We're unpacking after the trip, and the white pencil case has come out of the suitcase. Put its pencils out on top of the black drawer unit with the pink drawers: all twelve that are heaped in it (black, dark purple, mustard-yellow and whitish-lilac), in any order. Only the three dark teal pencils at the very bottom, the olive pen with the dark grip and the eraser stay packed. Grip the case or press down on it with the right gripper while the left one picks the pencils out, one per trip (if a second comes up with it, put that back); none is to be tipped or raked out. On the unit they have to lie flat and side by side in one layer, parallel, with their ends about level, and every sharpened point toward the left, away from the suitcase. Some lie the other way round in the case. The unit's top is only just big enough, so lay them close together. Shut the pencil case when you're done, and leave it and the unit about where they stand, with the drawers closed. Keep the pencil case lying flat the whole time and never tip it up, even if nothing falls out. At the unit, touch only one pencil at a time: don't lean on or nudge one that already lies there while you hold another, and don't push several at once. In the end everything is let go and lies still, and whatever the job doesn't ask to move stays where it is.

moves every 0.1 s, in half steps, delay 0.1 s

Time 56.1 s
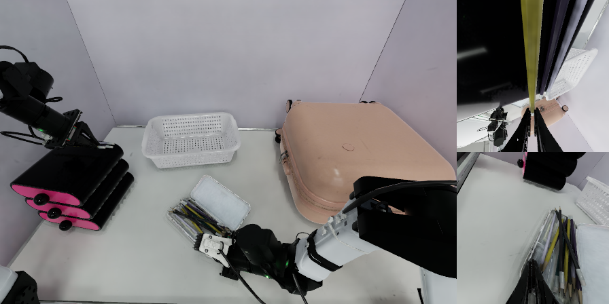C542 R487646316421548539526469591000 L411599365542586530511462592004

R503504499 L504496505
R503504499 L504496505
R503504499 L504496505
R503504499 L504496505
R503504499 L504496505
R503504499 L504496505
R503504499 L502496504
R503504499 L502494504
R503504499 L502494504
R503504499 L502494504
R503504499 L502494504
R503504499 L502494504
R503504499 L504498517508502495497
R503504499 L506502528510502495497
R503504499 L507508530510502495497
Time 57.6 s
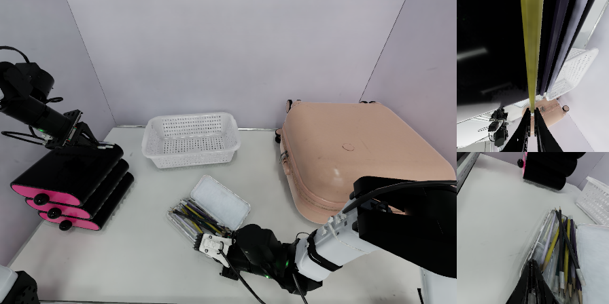C542 R487646316421548539526469591000 L411599366543585530512462592004

R503504499 L507512530508502495497
R503504499 L505512522508502495497
R503504499 L504512517505500496497
R503504499 L505508510
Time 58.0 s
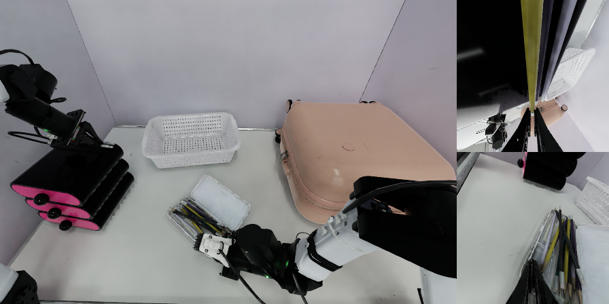C542 R487646316421548539526469591000 L411601369544584532512460591004

R503504499 L505504508
R503504499 L503508499498500499514
R503504499 L501512491494500501510
R503504499 L501512491494500501508
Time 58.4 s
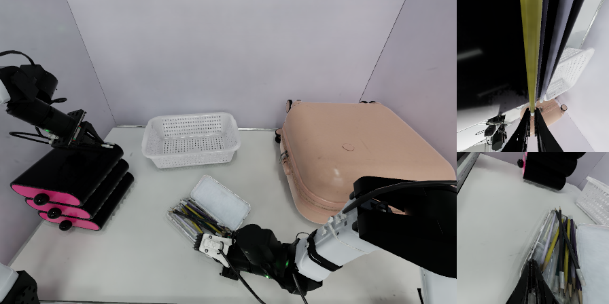C542 R487646316421548539526469591000 L411601370544584532512459590015

R503504499 L501512491
R503504499 L503512492
R503504499 L501512491
R503504499 L501502487
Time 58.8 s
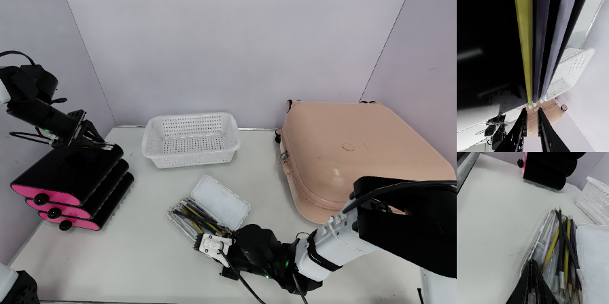C542 R487646316421548539526469591000 L411601369544584532512460591014

R503504499 L500492481
R503504499 L501468468498500503500
R503504499 L502442459
R503504499 L532414449505502515500
R503504499 L563390441510504525500
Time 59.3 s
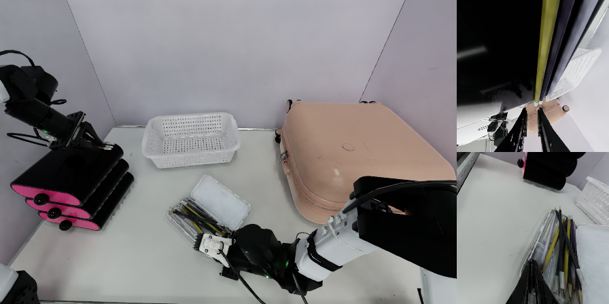C542 R487646316421548539526469591000 L414597365542586529515462591014

R503504499 L609410431509506539500
R503504499 L633442428504500547500
R503504499 L633490430498494556500
R503504499 L624520441496488563500
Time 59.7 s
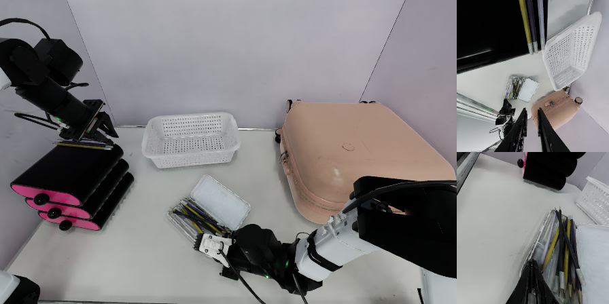C542 R487646316421548539526469591000 L437588354531591527534463586014

R503504499 L610548453497482569500
R503504499 L601568464496480573500
R503504499 L582594467496480573500
R503504499 L567606471499484573500
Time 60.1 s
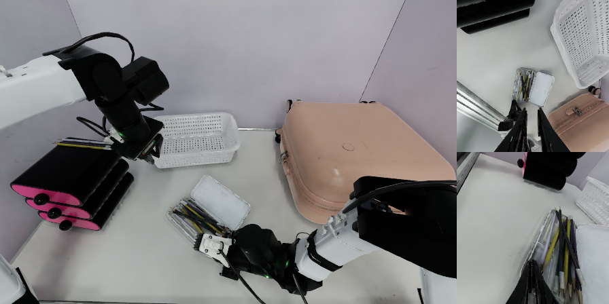C542 R487646316421548539526469591000 L461598345502598521549481585014

R503504499 L540624478500486568500
R503504499 L525632487501488562500
R503504499 L501628498504488547500
R503504499 L490618505508490533500
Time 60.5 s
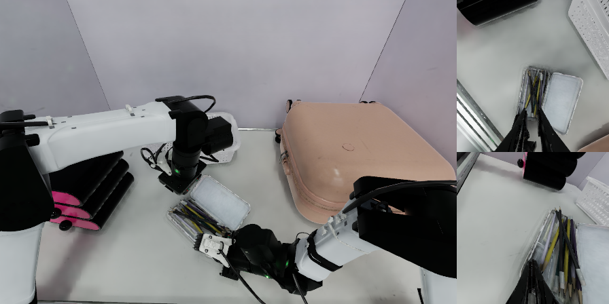C542 R487646316421548539526469591000 L471622340472595515552502585014

R503504499 L478594512510492518500
R503504499 L474580519511494512500
R503504499 L479560522512494507500
R503504499 L481546523510494506500
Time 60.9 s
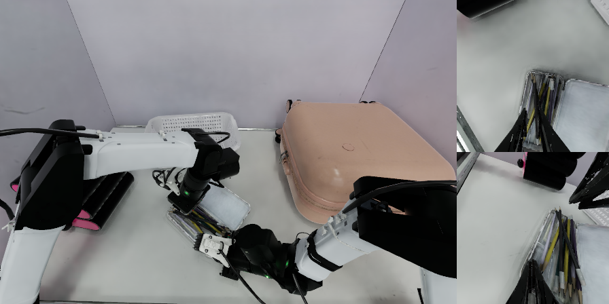C542 R487646316421548539526469591000 L469636339466593515551505586014

R503504499 L480528521510494506500
R503504499 L478514517509494508500
R503504499 L476506516509494508500
R503504499 L475502513506494509500
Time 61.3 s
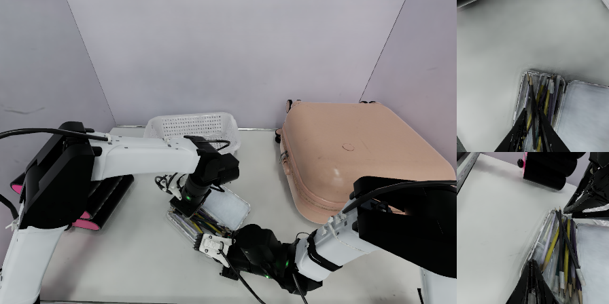C542 R487646316421548539526469591000 L470639341467593516551503586014

R503504499 L474502512506494509500
R503504499 L473502509505494510500
R503504499 L473502509505494510500
R503504499 L473502509505496510500
R503504499 L473502509505496510500
R503504499 L473502509505494510500
R503504499 L473502509505494510500
R503504499 L471502508505494510500
R503504499 L471502508505494510500
R503504499 L459506512505494510500
R503504499 L445510515505494510500
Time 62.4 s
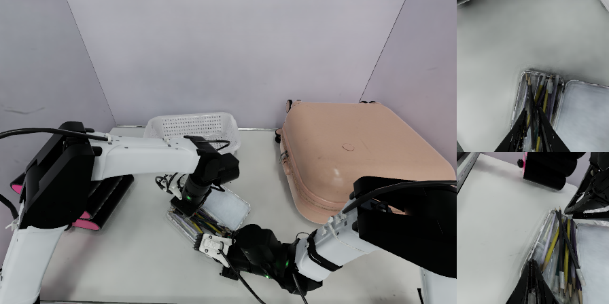C542 R487646316421548539526469591000 L470639341468593516551503586014

R503504499 L444516517505494510500
R503504499 L454512521507494507500
R503504499 L469504523510498504500
R503504499 L476502520510500504500
